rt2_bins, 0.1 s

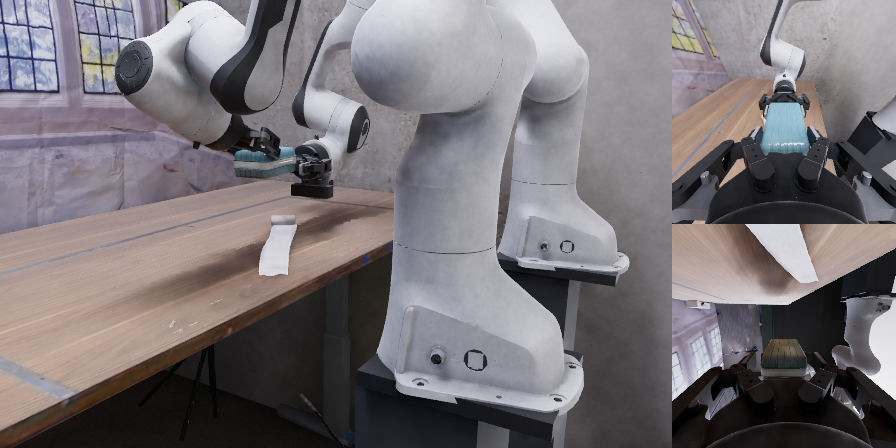R 458 -75 158, -14 99 1, -99 -14 0, 85. L 445 16 200, 12 -90 -42, -99 -14 0, 69. Camera -218 846 313, 50 -84 -23, -86 -51 0

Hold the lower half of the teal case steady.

0 127 131 128 128 128 128 0 128 128 128 128 128 128 169
